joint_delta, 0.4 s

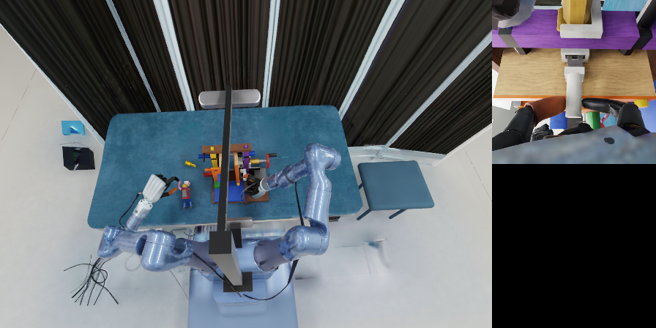R joints 88 -62 -6 -107 -57 3 169, 373 -37 152, 68 73 -1, 0 -2 -100, 15, tips 4 103 106, -8 118 132, -13 79 74, -29 85 66, -47 88 59. L joints -15 -92 -3 -43 111 112 -23, 320 265 213, 30 -76 -58, 52 -38 77, 35, tips -2 100 116, 14 133 135, 23 76 91, 36 82 75, 55 87 71. Camera -157 -29 1265, 47 -2 -88, -5 -100 -1

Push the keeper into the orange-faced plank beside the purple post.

R508500488502433513572485t500500500i500500500r500500500l500500500 L500500500500500500500507i500500500r500500500
